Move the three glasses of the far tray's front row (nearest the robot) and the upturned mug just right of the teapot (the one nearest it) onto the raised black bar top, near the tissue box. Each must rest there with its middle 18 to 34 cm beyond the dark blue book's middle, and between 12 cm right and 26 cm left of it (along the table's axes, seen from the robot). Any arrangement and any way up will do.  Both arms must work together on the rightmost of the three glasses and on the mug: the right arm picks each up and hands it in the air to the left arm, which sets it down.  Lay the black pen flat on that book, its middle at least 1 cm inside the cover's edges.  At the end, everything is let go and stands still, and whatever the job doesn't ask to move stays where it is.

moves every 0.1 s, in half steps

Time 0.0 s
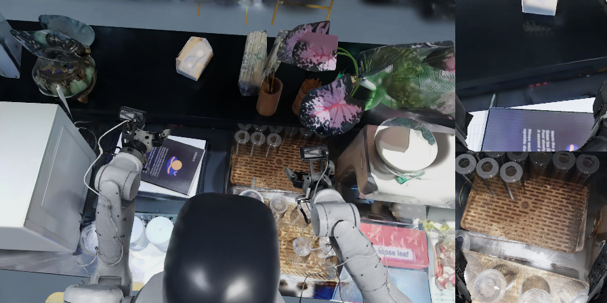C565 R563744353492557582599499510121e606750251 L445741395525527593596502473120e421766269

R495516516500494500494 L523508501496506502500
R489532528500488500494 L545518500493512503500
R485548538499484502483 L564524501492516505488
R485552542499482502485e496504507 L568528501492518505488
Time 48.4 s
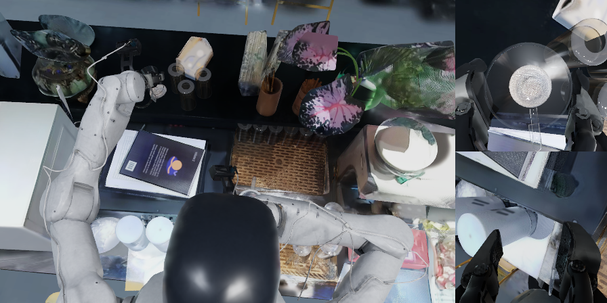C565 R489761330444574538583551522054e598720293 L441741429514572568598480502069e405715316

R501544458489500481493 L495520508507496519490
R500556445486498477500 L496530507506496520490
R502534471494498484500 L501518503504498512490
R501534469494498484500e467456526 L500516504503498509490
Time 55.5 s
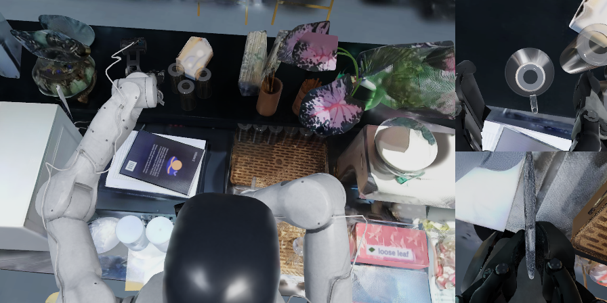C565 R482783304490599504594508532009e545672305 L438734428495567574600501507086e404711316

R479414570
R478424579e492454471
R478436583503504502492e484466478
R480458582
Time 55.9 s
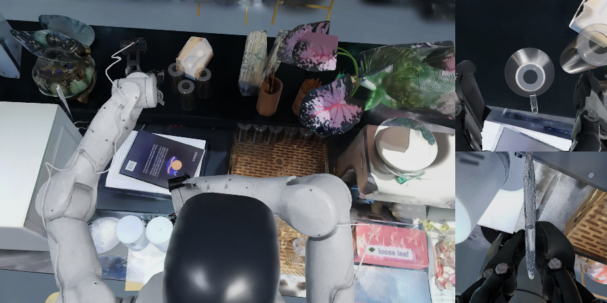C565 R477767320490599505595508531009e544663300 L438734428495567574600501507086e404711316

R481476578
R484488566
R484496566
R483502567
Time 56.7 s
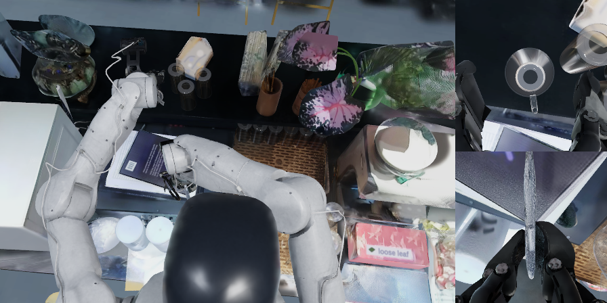C565 R470764348489599505595508531009e534674304 L438734428495567574600501507086e404711316

R491506537
R492510531e494540513
R491512530e495546516
R488514523
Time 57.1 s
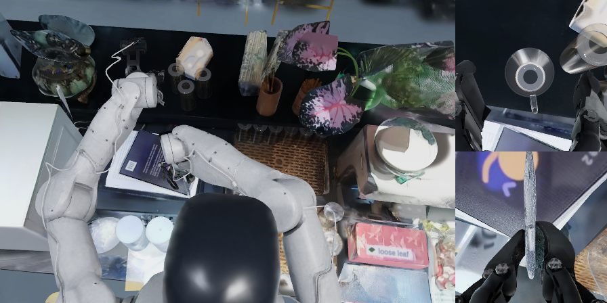C565 R469766355490599506595508530009e531681306 L438734428495567574600501507086e404711316

R490512520
R494508513
R497510508
R497514505e505526508
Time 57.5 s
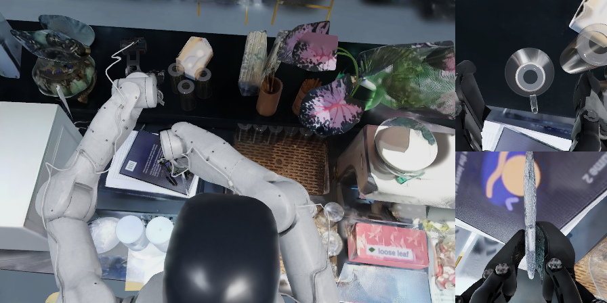C565 R468767358490599506595508530009e529685306 L438734428495567574600501507086e404711316

R498516503e506530509
R493516500
R497510501
R500510500
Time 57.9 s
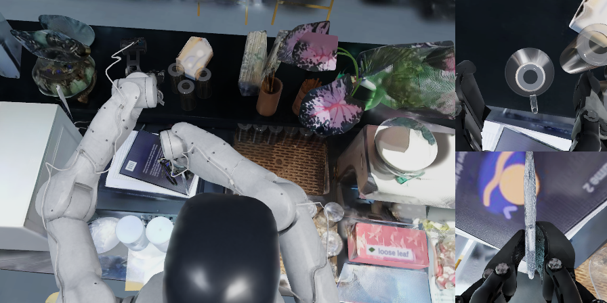C565 R468769359489599506595508530009e530689307 L438734428495567574600501507086e404711316

R498512499
R500510500
R500506500e505512503
Re507510504
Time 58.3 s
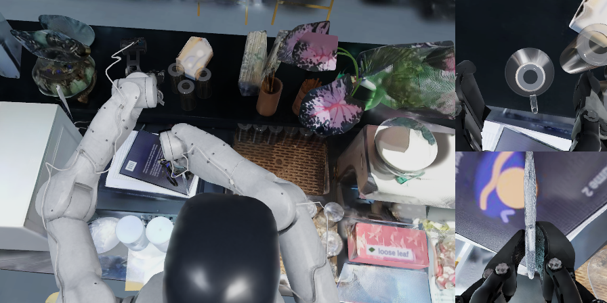C565 R468770359490599506595508531009e530690307 L438734428495567574600501507086e404711316

R496504495
R498502496
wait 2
R501502498500502500524
R501502498500502500524
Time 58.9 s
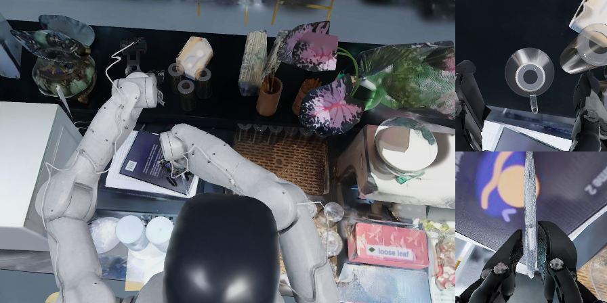C565 R468771359490599506595508530021e530690307 L438734428495567574600501507086e404711316

R500502500500500500518
hold
hold
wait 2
R503486495
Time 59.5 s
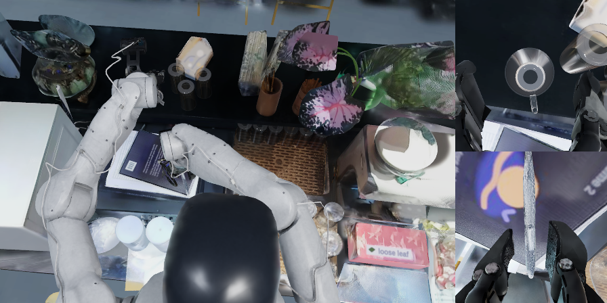C565 R468770359490599506595508530031e531689307 L438734428495567574600501507086e404711316

R508470491
R515444491
R519428489
R519426489e539460499
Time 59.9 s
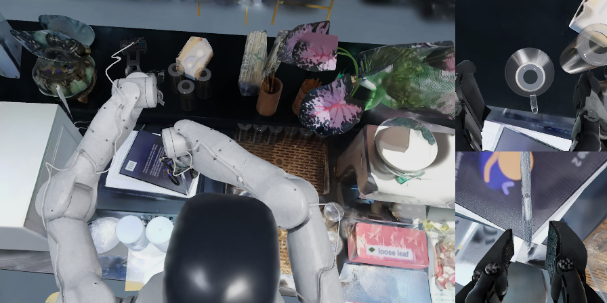C565 R470762357490599505595508530031e535683307 L438734428495567574600501507086e404711316

R519432489e537466498
R508460491
R501486498
hold
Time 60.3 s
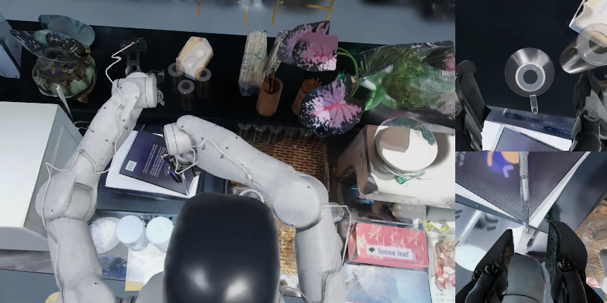C565 R472753355490599506595508530031e539679307 L438734428495567574600501507086e404711316

hold
hold
hold
hold
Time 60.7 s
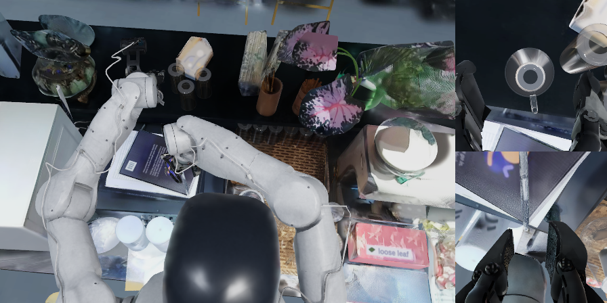C565 R472753355490599506595508530031e539679307 L438734428495567574600501507086e404711316

hold
hold
hold
hold
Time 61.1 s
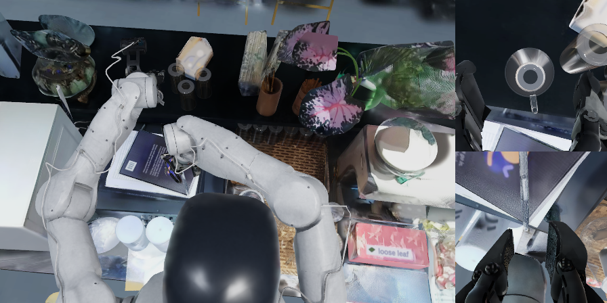C565 R472753355490599506595508530031e539679307 L438734428495567574600501507086e404711316

hold
hold
hold
hold
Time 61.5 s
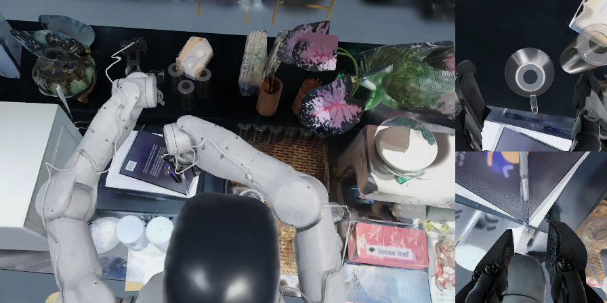C565 R472753355490599506595508530031e539679307 L438734428495567574600501507086e404711316

done
